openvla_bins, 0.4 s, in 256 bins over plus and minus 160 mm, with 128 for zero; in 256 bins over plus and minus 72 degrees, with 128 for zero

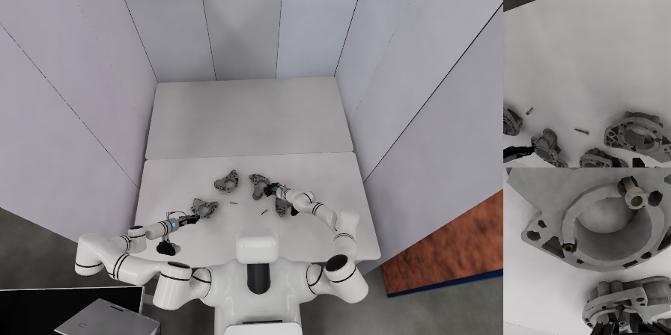R 80 103 1459, -43 -10 90, -76 57 -30, 19. L -256 227 1297, 47 -7 88, -88 -1 47, 19. Camera 1386, -1 -48 -88

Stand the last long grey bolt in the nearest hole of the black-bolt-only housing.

135 125 102 128 128 128 81 128 128 128 128 128 128 80
